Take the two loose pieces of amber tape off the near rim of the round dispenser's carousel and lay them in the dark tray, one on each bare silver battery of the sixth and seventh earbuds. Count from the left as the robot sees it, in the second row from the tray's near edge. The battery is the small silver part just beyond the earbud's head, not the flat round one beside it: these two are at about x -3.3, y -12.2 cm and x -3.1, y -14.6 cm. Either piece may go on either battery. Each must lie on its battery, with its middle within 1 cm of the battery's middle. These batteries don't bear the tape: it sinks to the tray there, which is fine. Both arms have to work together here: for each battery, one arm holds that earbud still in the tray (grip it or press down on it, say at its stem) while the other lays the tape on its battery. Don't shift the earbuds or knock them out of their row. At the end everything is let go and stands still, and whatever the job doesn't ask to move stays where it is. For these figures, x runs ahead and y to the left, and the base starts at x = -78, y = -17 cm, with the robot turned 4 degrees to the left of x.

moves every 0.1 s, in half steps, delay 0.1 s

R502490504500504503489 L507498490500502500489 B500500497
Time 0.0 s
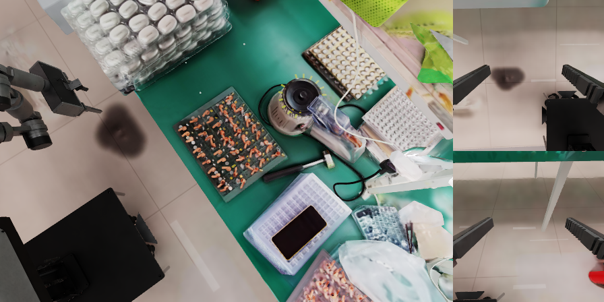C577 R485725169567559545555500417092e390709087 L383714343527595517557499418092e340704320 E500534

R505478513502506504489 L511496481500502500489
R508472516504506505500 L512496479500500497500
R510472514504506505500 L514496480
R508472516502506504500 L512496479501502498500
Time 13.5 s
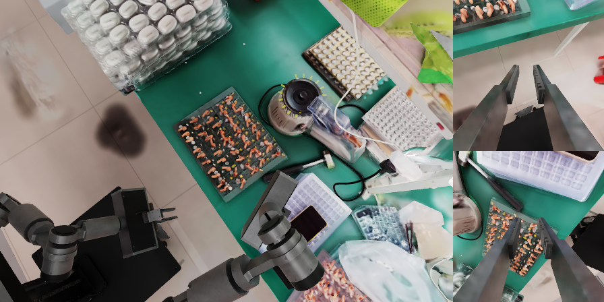C577 R525679260510597521450523416021e473636200 L460704248554583513530495405018e357671252 E500534

R507494501 B515489514
R506494500 B515489514
R506494500 B515489513
R507492501 B515489513
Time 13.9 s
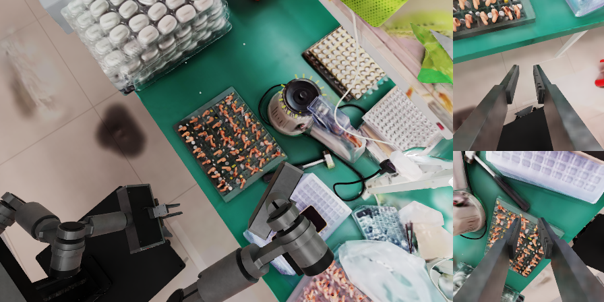C577 R528679264510597521452523415021e478636203 L463704251554583514532495405018e360671252 E500534

R508492500 B515489513
R508494500 B515489513
R506494500 B515490513
R506494500 B515490513
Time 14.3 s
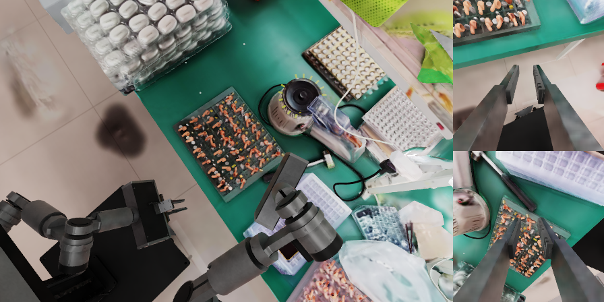C577 R531680269509597521454523414021e482636207 L466704254553583515534495406018e364671252 E500534

R507494501 B515489513
R507494501 B515489514
R506494500 B515489514
R506494500 B515489513
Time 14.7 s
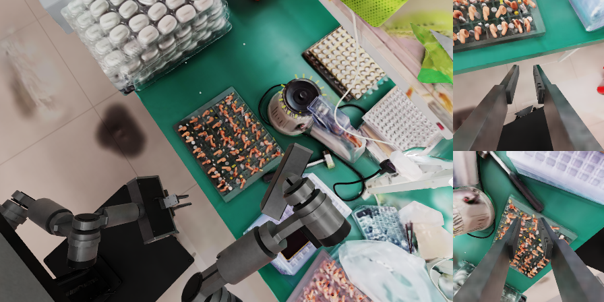C577 R534680275509597521457523413021e487636211 L470704258553583517537495407018e367671253 E500534

R507492501 B515489513
R507494502 B515489513
R507494502 B515489513
R506494500 B515489513
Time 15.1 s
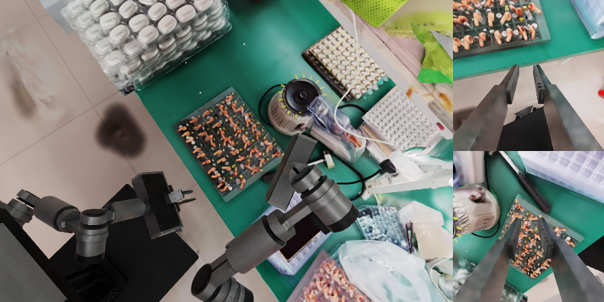C577 R536680280508597521459523412021e492636215 L473704262552583518540495408018e371671254 E500534

R506492500 B515489513
R507494502 B515489513
R508494500 B515489513
R507494499 B515489513
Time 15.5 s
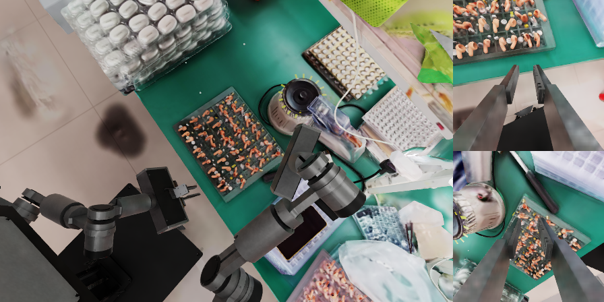C577 R539680285507597522462523410021e496636219 L476704265552583520542495409018e374671255 E500534

R506494500 B515489513
R507492502 B515489513
R507494502 B514489514
R507494502 B514489514
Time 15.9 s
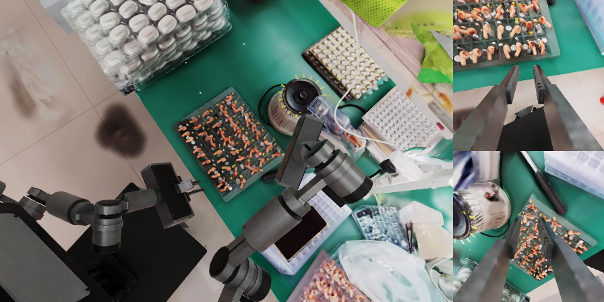C577 R541680290507597522464523409021e500636223 L479704269551583521545495411018e377671256 E500534

R506494501 B514489513
R506492501 B515489513
R507494502 B515489513
R507494502 B515489513
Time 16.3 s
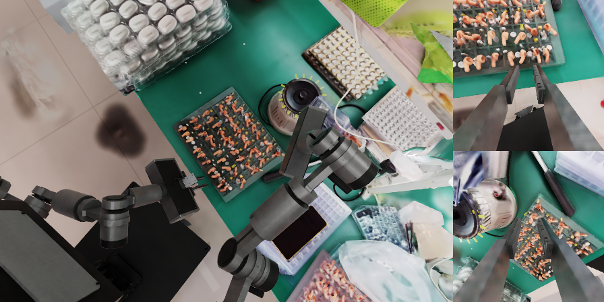C577 R543680296506597522467523409021e504636228 L482704272551583523547495412018e380671256 E500534

R506494501 B515489513
R506494501 B515489513
R506494501 B515489513
R507492502 B515489514
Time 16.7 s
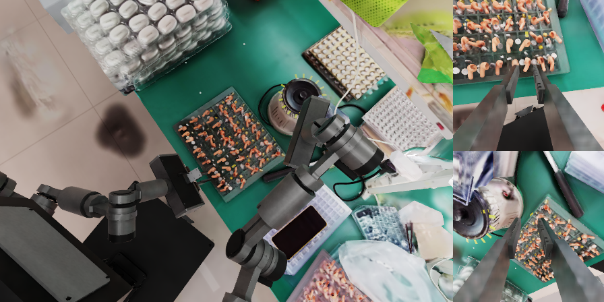C577 R545680300506597522469523408021e507636232 L484704276550583524549495413018e383671257 E500534

R508494501 B515489513
R508494501 B515489513
R506494501 B515489513
R506494501 B514489514
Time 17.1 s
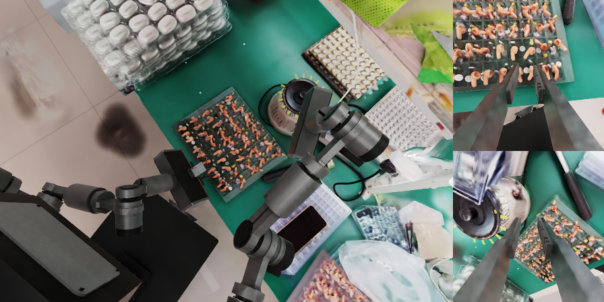C577 R548680307505597522472523407021e512636237 L487704280549583525552495415018e387671259 E500534

R507494503 B514489514
R507492503 B514489513
R506494501 B515489513
R506494501 B515489513
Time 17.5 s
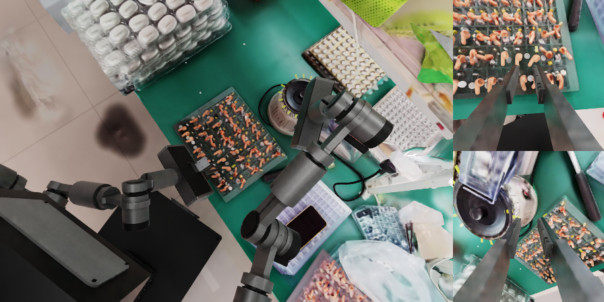C577 R549680312504597522474523406021e515636241 L489704284549583527554495416018e390671260 E500534

R507494503 B515489513
R508494502 B515489513
R507494503 B511492510
R507492503 B506494506
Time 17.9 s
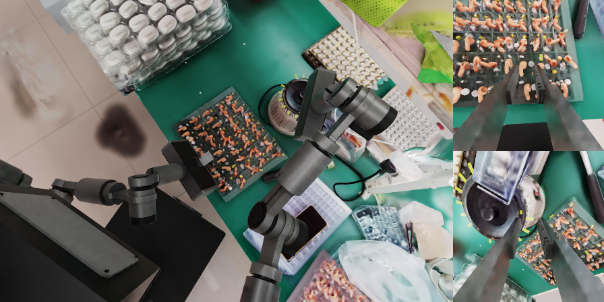C577 R551680318504597523477523405021e519636245 L492704288548583528556495417018e393671261 E500534

R506492501
R506494501
R507494503
R507494503
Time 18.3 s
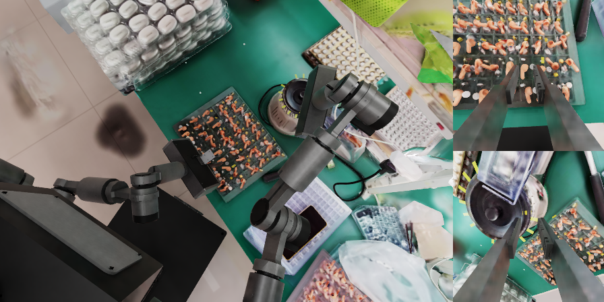C577 R551680319504597523477523405021e520636247 L492704289548583528557495418018e394671261 E500534

R507494500
R512504504502494496500
R515510509502488496500
R514506508502492496500
R513506506501494494500
R510510505500492496500
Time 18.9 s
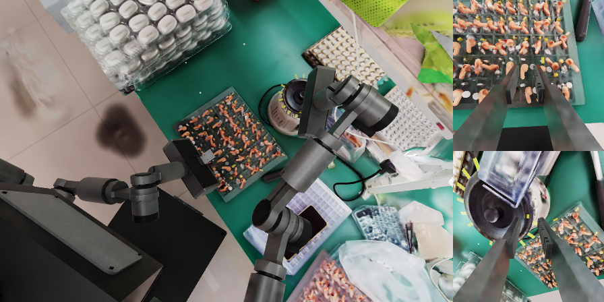C577 R552682320503597524484524404021e521637246 L492704289548583528557495418018e394671261 E500534

R509510506501490497500
R509504506502494496500
R509502504
R507502503
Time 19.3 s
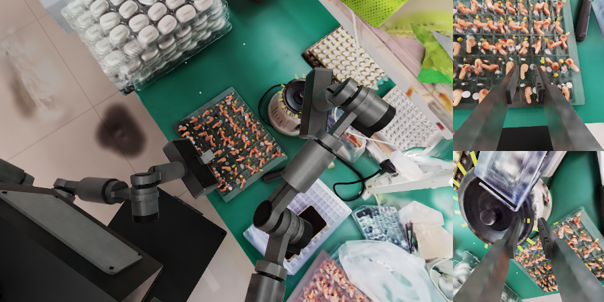C577 R553685321503597524489524404021e521638246 L492704289548583528557495418018e394671261 E500534

R507500503
R508500505
R507498503
R507494503
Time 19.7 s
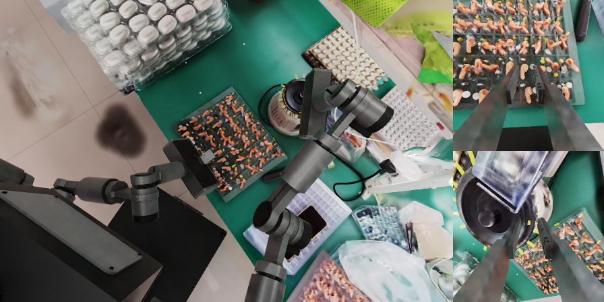C577 R553686321503597524490525404021e521638246 L492704289548583528557495418018e394671261 E500534

R507494503
R507494503
R507494503501500497495
R507494503501500497495
R507494500501502497495
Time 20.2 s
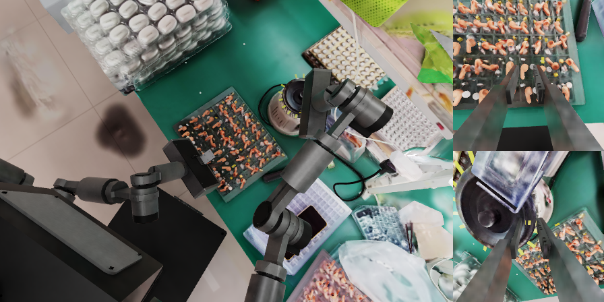C577 R553686321503597524490525404019e521638246 L492704289548583528557495418018e394671261 E500534

R506494501502502499495
R507494503502500499495
R508494502501500497495
R506494501501500497495
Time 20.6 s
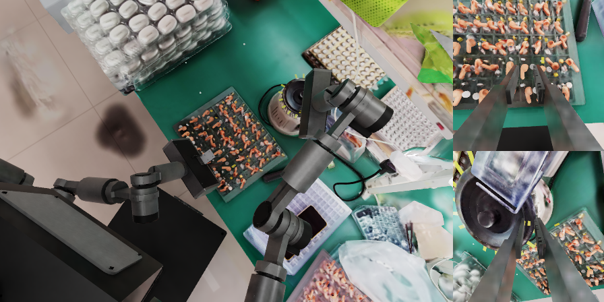C577 R553686321503597524490525404013e521638245 L492704289548583528557495418018e394671261 E500534

R506494501501500497495
R507488500501500497508
R506482499
R505474497
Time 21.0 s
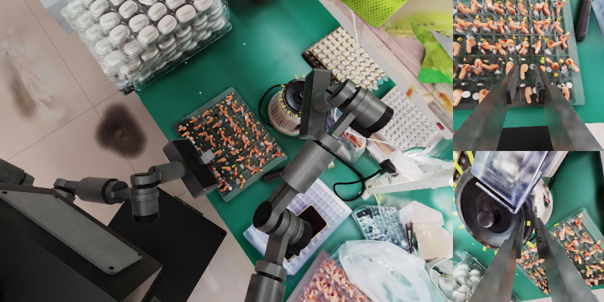C577 R553686321503597524490524404012e521638246 L492704289548583528557495418018e394671261 E500534

R505468497
R505468497
R506478499
R507490500
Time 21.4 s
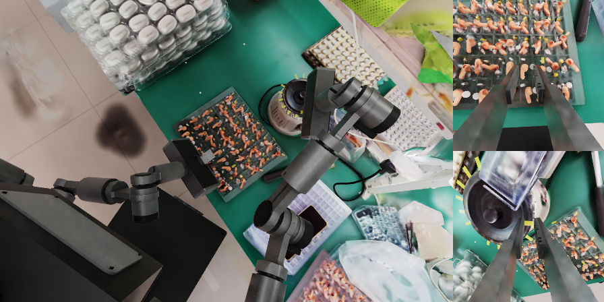C577 R553682320503597524489524404012e521637246 L492704289548583528557495418018e394671261 E500534

R506494501
R507494503
R507494503
R507494500
R506492501
R507494503
R507494503
R506494501
R507494500
R508494502
R507494503
R495494496499498498500
R485494491498494497500 L500502500500502500500
R480494491498492497500
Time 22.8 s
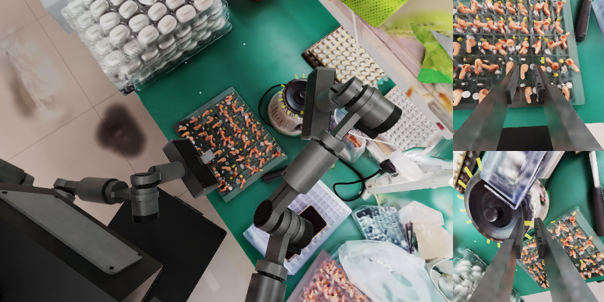C577 R553681319503597524490524403013e521637246 L492704289548583528557495418018e394671261 E500534

R480494491498492497500 L500502500
R483494492498492497500 L500504500
R480494491498492497500
R480494491498492497500 L500502500
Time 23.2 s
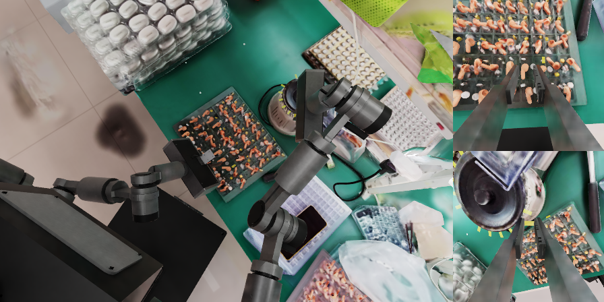C577 R547681316503598522497522402013e518639246 L492705289548583528557495418018e393672261 E500534

R484494493499494498500
R486498492501494497500 L500502500
R483500492500492496500 L500504500
R480502491498492497500 L500504500
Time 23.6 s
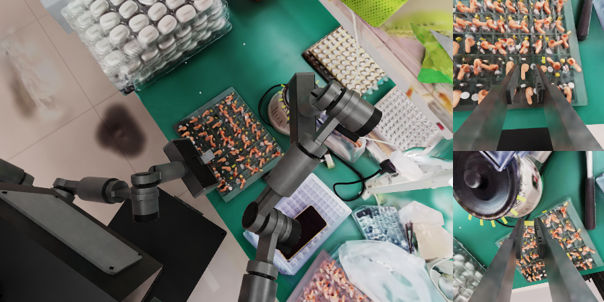C577 R543681314502598521502521402013e516641245 L492705289548583528557495418018e393672261 E500534

R482502490498492497500 L498502501
R480500491498492497500 L498502501e498500489
R481500493498492497500 L500504500e497498488
R481502493498492497500
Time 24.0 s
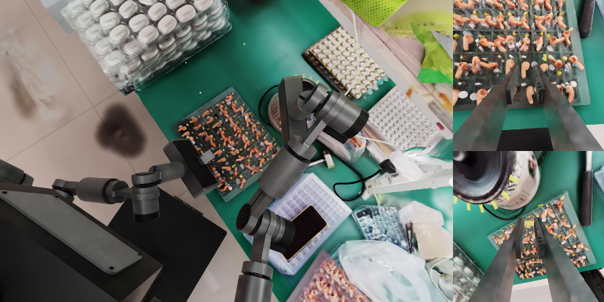C577 R537682312502598518510518402013e512644245 L492706289548583528556495418018e392672261 E500534

R487500494498494497500 L500502500
R487502494498494497500
R483506492500494496500 L498502501
R483506492499492498500 L498504501
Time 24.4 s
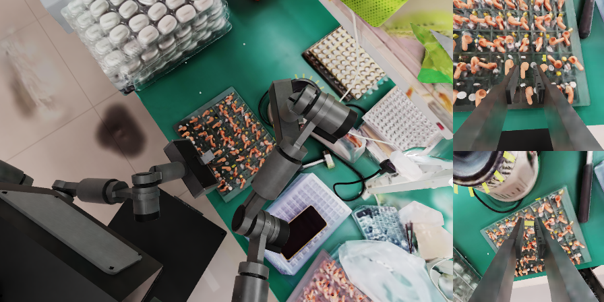C577 R533684310502599516515516402013e510645244 L492707289548583528556495418018e392672260 E500534

R481506493499492498500
R481506493500492496500 L500502500
R481508493498492497500 L500504500
R484508493498492497500
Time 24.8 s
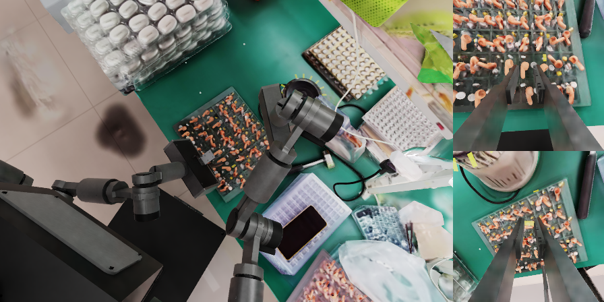C577 R528686308502599515521514403013e507648242 L492707289548583528556495418018e392672260 E500534

R488504496498494497500 L498502501
R487506494498494497500 L500502500
R487510494498492497500 L500504500
R484512493499492498500
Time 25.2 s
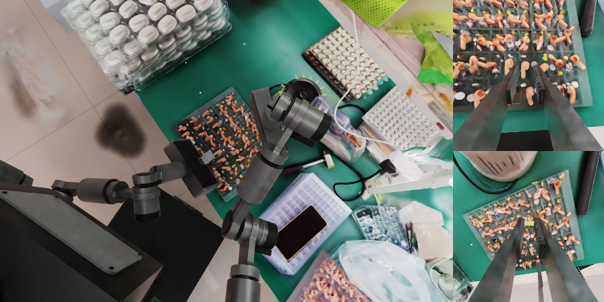C577 R524689306502599513526512404013e504650241 L492708289548583528556495417018e392672260 E500534

R484512493501492497500 L498502501
R484512493500492496500 L500502500
R484510493498492497500 L500504500
R485510495498492497500
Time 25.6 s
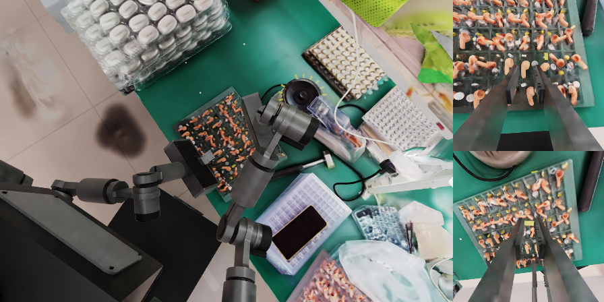C577 R519693303502599511533510406013e501653239 L492709289548583528556495417018e391673260 E500534

R491508496498494497500 L498502501
R491510496498492497500 L500502500
R488514496498492497500 L500504500
R485514495499492498500 Le496500490
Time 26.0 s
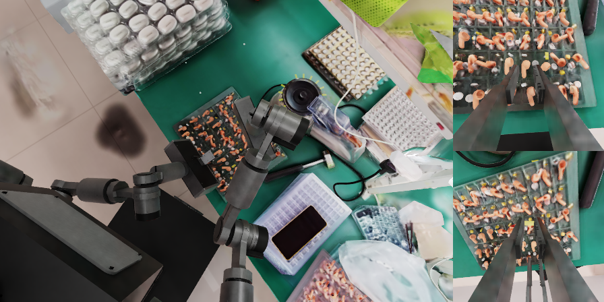C577 R515696301502600508539507408013e499655238 L492709289548583528556495417018e391673260 E500534

R488514496501492497500 L498504501e497500488
R488516496500492496500
R486514497498492497500 L500502500
R488514496498492497500 L500502500500502500500
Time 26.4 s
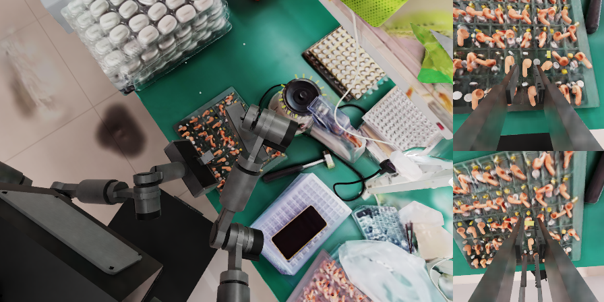C577 R511700300502600507544505411013e497657236 L492710289548583528557495418018e391673259 E500534

R491512496500492496500 L500502500
R492510498501494497500 L500502500
R493510500499494498500 L500502500
R496510500 L498502501
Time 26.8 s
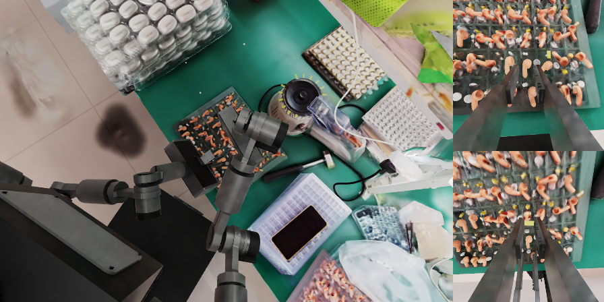C577 R508704298503600505549503413013e495659234 L492710290548583528556495417018e391673259 E500534

R496508500501496497500 L498502501
R497506499501494497500
R497506499 L500502500
R498506501499496498500
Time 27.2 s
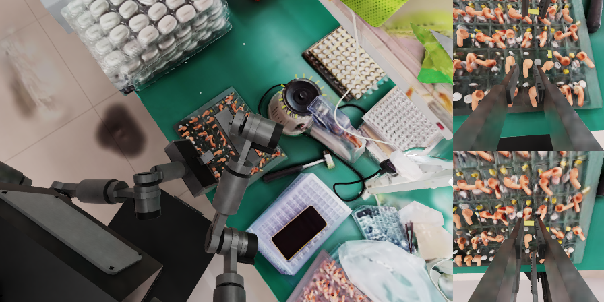C577 R506707297503600504552502415013e494660233 L492711290548583528556495417018e390673259 E500534

R498504501
R499502503501498497500
R500500504 L500500500
R501502502501498497500
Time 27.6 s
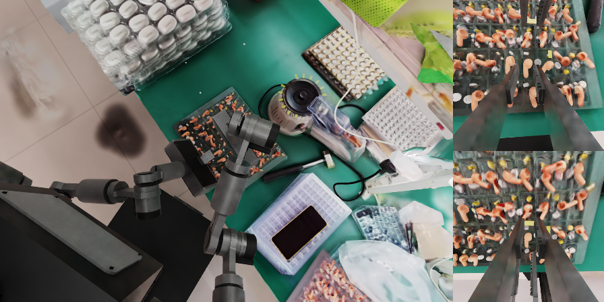C577 R505708297503600504554501416013e493660233 L492711290548583528556495417018e390673259 E500534

R501502502 L500500500
R502500503501498497500
R502500503 L500500500
R502500503501498497500
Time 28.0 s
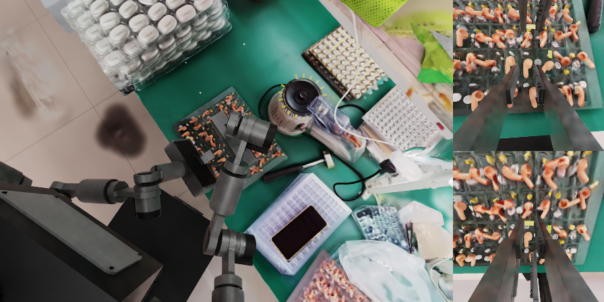C577 R504709296503600503555501417013e493661232 L492711290548583528556495417018e390673259 E500534

R504500502 L500500500
R504498502
R502498503501498497500
R502500503 L500500500
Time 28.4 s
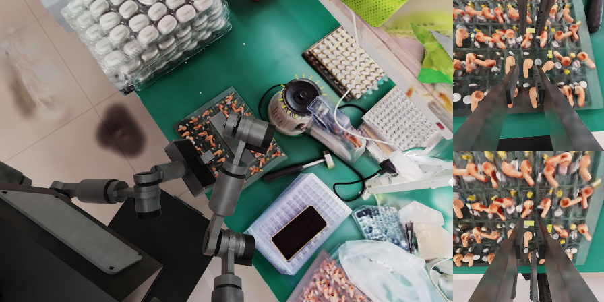C577 R503710296503600503556500417013e492661232 L492711290548583528556495417018e390673259 E500534

R502500503
R502500503501498497500 L500500500
R502498503
R504498502
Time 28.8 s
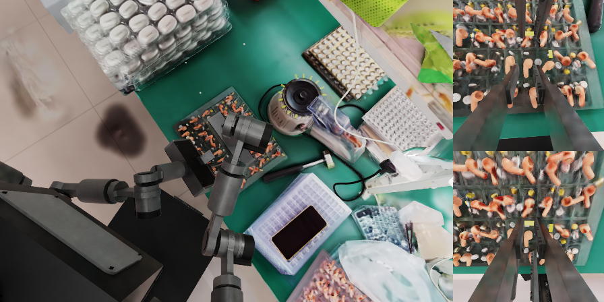C577 R503711296504600502557500418013e492661232 L492711290548583528556495417018e390673259 E500534

R504500502502498499500 L500500500
R502500503
R505496504
R505494504
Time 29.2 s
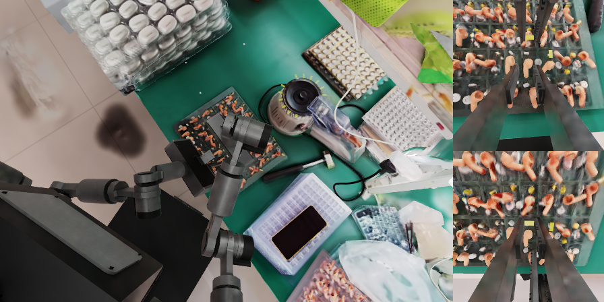C577 R502712296503600502558500419013e492662231 L492712290548583528556495417018e390673259 E500534

R505496504
R506496506
R506496506
R505496504
R505496504
R505496504
R507496503
R505494504
R505496504
R505498504
R504498502
R504496502
R504496502
R502498503
R502498503
R504496502
R504496502
R504498502
R504498502 L500504500
R502498503 L501508497
R501500502 L501510497
L500510500
L500508500
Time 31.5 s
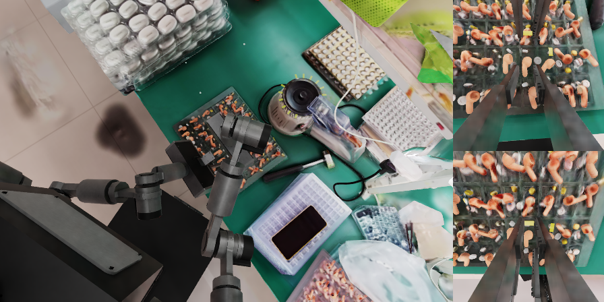C577 R502712296504600502558500419013e492662231 L492713290548583528556495417018e390674259 E500534

R502498503 L500506500
R502500503
L500504500
L500506500
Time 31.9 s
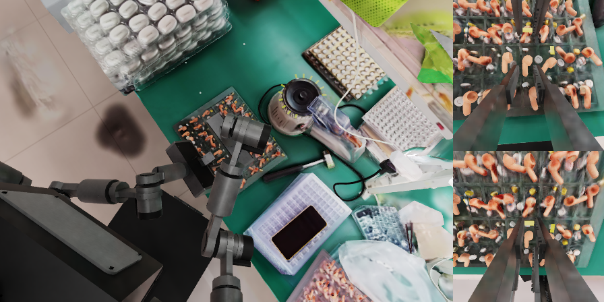C577 R502712296504600503558500419013e491662231 L492715290548583528556496417018e389674260 E500534

R501500502 L500504500
L501504502
R500502500 L501504502e500498488
L500504500e500498488
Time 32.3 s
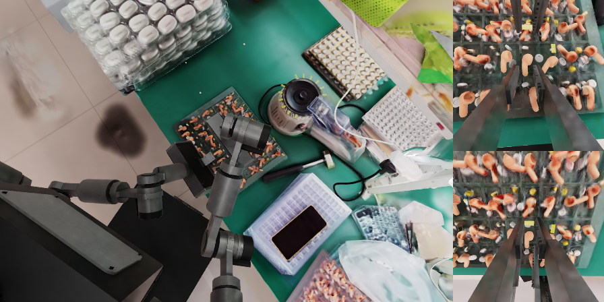C577 R502712296504600503558500419013e491662231 L492716290548583528556496417018e389674260 E500534

hold
R500500500
R498502501 L500502500
R498504501 L500504500
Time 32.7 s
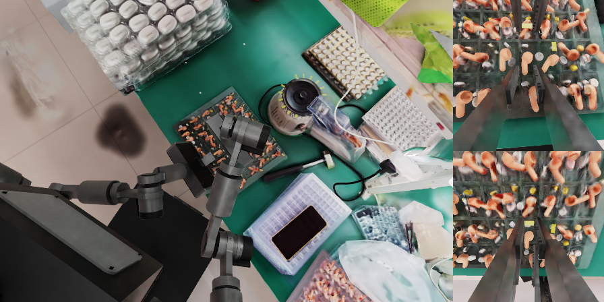C577 R502713296504600503558500419013e491662231 L492717289548583527556495417018e389674258 E500534

Re509502499
R500500500e509502499
R500502500
R497504499 L500500500
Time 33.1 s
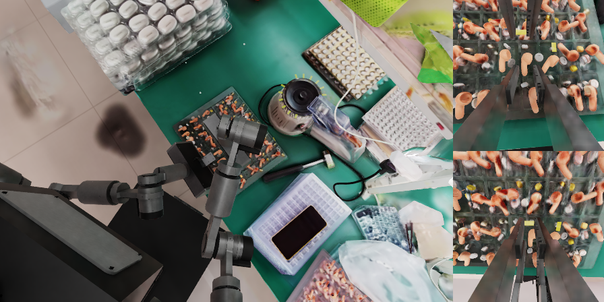C577 R500713297504600504559501419013e491662230 L492717290548583528556495417018e389674258 E500534

hold
L500500500499500498495
L500500500500500500495
L500500500500500500495
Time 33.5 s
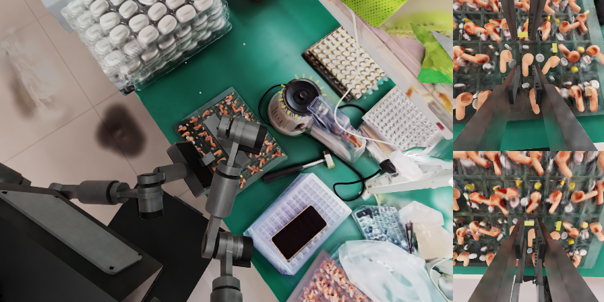C577 R500713296503600503559501419013e491663230 L492717290549583528556495417015e388674258 E500534

L500500500500500500495
L500500500500500500495
L500500500500500500495
L499500498500500500495
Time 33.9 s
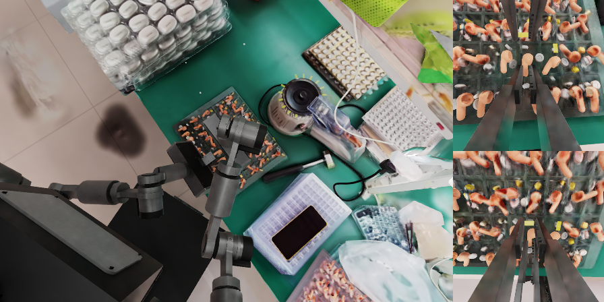C577 R500713296504600503559501419013e491663230 L492717290549583528556495417008e388674258 E500534

L501500497498500501495
L500500500498500501495
L500498500500500500509
hold
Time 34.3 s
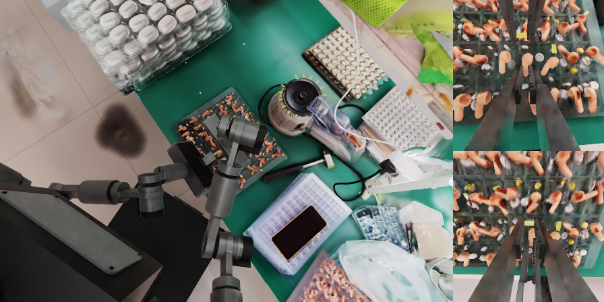C577 R500713296504600503559501419013e491663230 L493717290549583528556495417007e389674258 E500534

hold
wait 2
R501506497
R501512494
R501512494
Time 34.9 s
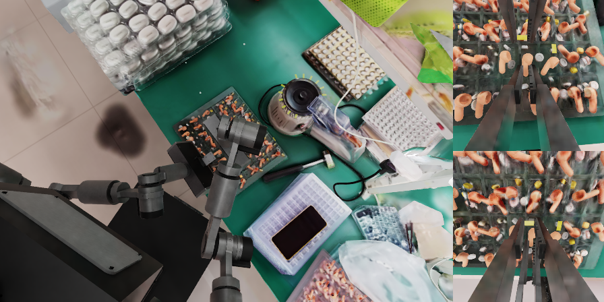C577 R500714296503600503559501419013e491663230 L493717290549583528556495417008e389674258 E500534

R501510497
R499508498
R499508498
R499508498
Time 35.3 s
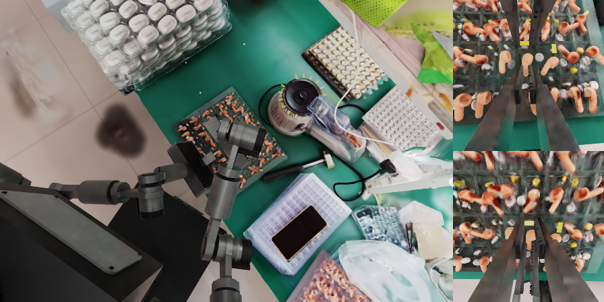C577 R500717295504600503559500419013e491664229 L493717290549583528556495417008e389674258 E500534

R500504500
hold
hold
R500500500500500500514
